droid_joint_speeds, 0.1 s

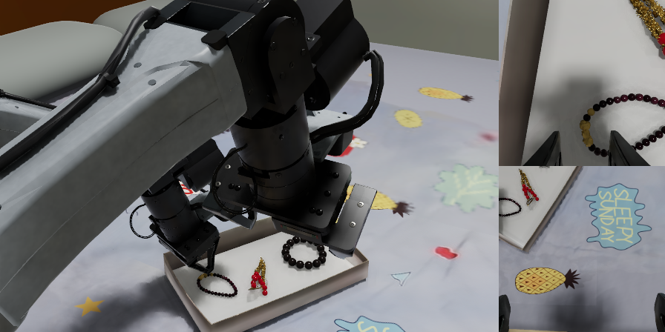R joints -12 77 97 -84 -7 -12, 274 -238 550, 45 3 -89, 3 -100 -2, 97. L joints -28 118 89 -40 -3 -8, 426 -10 308, 34 -12 -93, -33 -94 0, 32. Camera -104 -396 852, 76 42 -49, 49 -87 0

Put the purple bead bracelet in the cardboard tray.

[0.00, 0.00, 0.00, 0.00, 0.00, 0.00, 0.00, 0.35, -0.53, -0.03, -0.38, 0.05, 0.07, 0.32]
